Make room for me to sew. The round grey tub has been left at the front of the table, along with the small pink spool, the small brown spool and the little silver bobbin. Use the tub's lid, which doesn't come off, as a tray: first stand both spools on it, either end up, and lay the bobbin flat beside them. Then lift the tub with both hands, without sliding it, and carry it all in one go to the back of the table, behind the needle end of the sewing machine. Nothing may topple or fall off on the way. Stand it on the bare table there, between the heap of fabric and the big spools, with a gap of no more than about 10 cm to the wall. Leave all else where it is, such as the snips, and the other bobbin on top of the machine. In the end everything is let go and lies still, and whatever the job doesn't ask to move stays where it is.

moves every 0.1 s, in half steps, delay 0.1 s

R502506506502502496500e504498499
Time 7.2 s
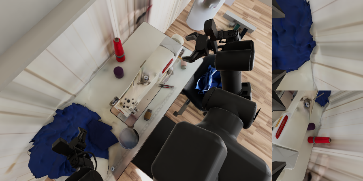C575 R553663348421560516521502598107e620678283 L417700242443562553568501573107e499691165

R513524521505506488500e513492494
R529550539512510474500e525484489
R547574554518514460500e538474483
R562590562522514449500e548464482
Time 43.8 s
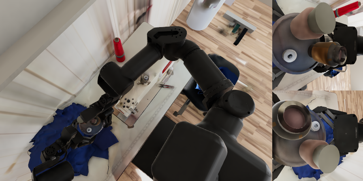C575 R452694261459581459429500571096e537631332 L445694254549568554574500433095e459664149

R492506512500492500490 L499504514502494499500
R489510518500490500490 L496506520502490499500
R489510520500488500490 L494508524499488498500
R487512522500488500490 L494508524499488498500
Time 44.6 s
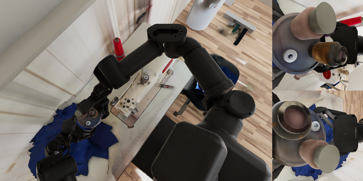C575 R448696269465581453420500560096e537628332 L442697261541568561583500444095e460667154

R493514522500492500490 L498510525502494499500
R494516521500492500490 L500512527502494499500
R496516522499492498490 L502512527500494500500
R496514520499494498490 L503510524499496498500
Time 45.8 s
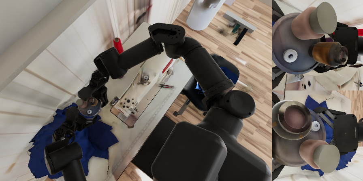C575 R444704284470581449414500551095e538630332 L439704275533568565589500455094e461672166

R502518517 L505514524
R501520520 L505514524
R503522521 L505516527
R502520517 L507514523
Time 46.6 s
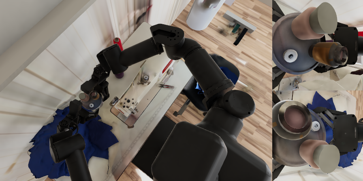C575 R444710294470581449413499550095e539632332 L439710284533568566590500455094e461674174

R504518517 L508514525
R503520519 L507514526
R503522521 L508516527
R503520516 L507514523
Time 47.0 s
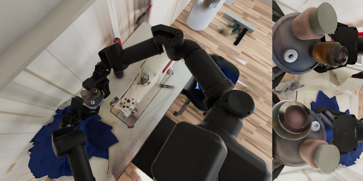C575 R444713298470581449413499550095e539634332 L439713289533568566589500455094e462674179

R503518516 L507514523
R502520517 L505514524
R503520519 L507514526
R504520517 L505514524
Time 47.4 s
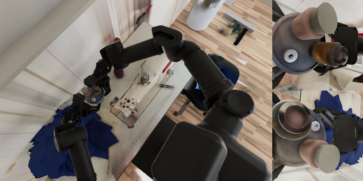C575 R444715303470581449413499550095e539636332 L439716293533568566589500455094e462674183

R503520519 L507514526
R502520517 L505516524
R503522516 L507518523
R505524514 L508518522
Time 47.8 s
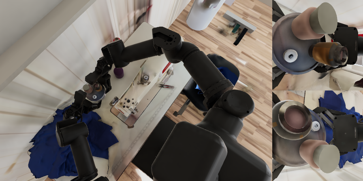C575 R444718307470581449413499550095e539638331 L439719298533568566589500455094e463674188

R502526511 L506520519
R502528509500500497504 L506522516
R504530505 L506524513
R503532503499500498490 L506526510
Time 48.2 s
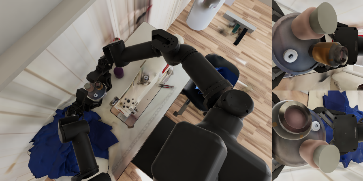C575 R444723310470581449413500550095e538640329 L439723301533568566589500455094e464674192

R503532500 L507526508
R503530497 L507526505
R503530497502500499504 L507524505
R503530497 L507524505e495494507
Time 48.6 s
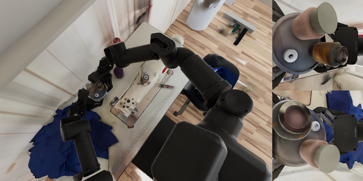C575 R444728311470581449414500550095e536643327 L440728302533568566589500455094e465674194

R503522495499500498490 L507516502e493492504
R502514493 L506508500
R502508493500498500514 L504504502500502500514
R502508493 L507502502500502500505
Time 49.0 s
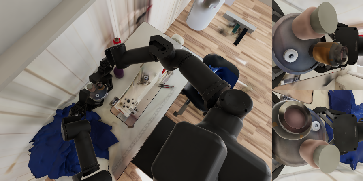C575 R444731312470581449414500550096e535645325 L440731302533568566589500455095e464673194

R503506495499498498510 L506500500500502500511
R506508500 L502500499500500500506
R511500509 L496494490499500498505
R513492515 L493488482
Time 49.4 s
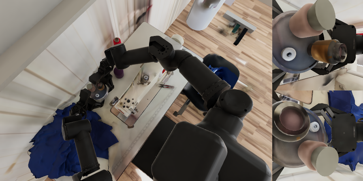C575 R444731311470581449413500550107e535645325 L440731303533568566589501454104e464673194

R517480528 L483480472
R519474534 L481474466e480490462
R518468532 L482470468e480490462
R517468528502502499500 L485468473
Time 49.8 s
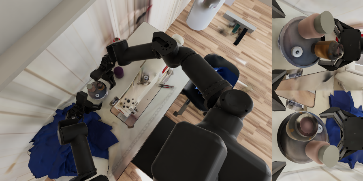C575 R447726315471581448413500550107e539642329 L438727297534568565589499455106e461672189

R513460521 L491458481
R512454516503500497500 L489452481
R511440519 L487438479
R513430521504500499500 L486426478
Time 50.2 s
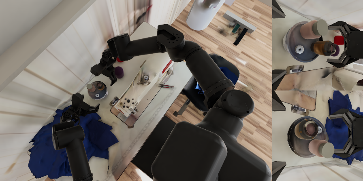C575 R450718319471581450414500550107e543637333 L436718293534568565589499454106e459671184

R511440522 L486434483
R509452513 L488448486
R507476508 L495474491
R502492506 L496490495
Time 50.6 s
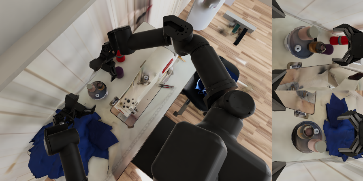C575 R452707322471582451414499550107e547631337 L434707290534568565589500454106e456668180

hold
hold
hold
hold
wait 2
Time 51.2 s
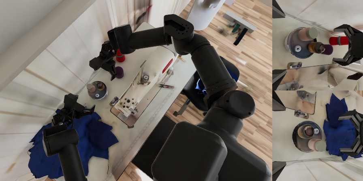C575 R452707323471582451414500550107e547630337 L434707290533568565589500454106e456668179

hold
hold
hold
hold
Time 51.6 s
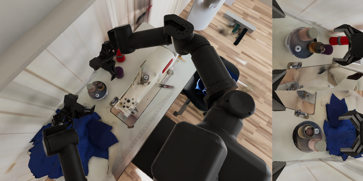C575 R452707323471582451414500551107e547630337 L434707290533568565589500454106e456668179

hold
hold
hold
hold
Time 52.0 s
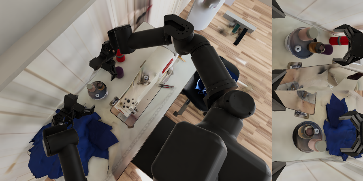C575 R452707323471582451414500550107e547630337 L434707290533568565589500454106e456668179

hold
hold
hold
hold
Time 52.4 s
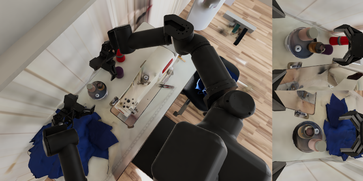C575 R452707323471582451414500550107e547630337 L434707290533568565589500454106e456668179

done
